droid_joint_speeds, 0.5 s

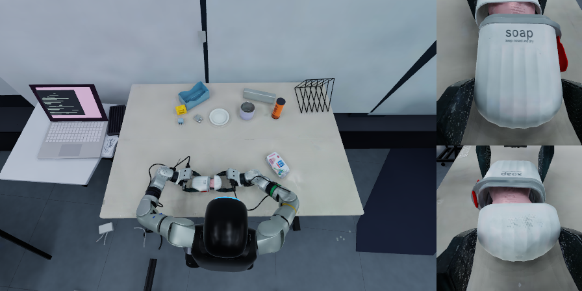R joints -61 -42 81 20 57 -11 44, 255 38 49, -9 93 -35, 100 8 -4, 67. L joints -31 60 -34 20 -36 -11 -76, 248 131 51, -2 -86 -52, -100 1 3, 67. Camera -85 20 1071, 46 3 -89, 6 -100 0

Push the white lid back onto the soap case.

[0.00, 0.01, 0.00, 0.01, 0.01, -0.01, 0.01, 0.68, 0.01, 0.01, -0.01, -0.02, -0.01, 0.00, 0.02, 0.68]
